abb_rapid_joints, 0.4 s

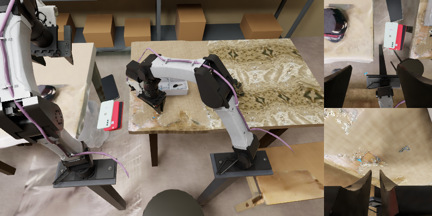R joints 52 130 106 -67 0 3, 241 14 30, -1 -2 -100, 76 -65 1, 15. L joints 11 86 111 -87 4 9, 278 348 304, 47 2 -88, 2 -100 -1, 87. Camera -240 40 777, 55 -4 -83, -6 -100 1
T_ROB_R: MoveAbsJ [52.1,129.6,105.8,-67.4,0.4,3.1], vmax, fine, tool0;
T_ROB_R: g_MoveTo 14.7;
T_ROB_L: MoveAbsJ [11.2,86.0,110.5,-86.8,4.3,9.2], vmax, fine, tool0;
T_ROB_L: g_MoveTo 86.8;

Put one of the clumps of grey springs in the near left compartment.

T_ROB_R: MoveAbsJ [52.3,129.9,104.2,-65.2,0.4,3.3], vmax, fine, tool0;
T_ROB_R: g_MoveTo 14.3;
T_ROB_L: g_MoveTo 87.0;
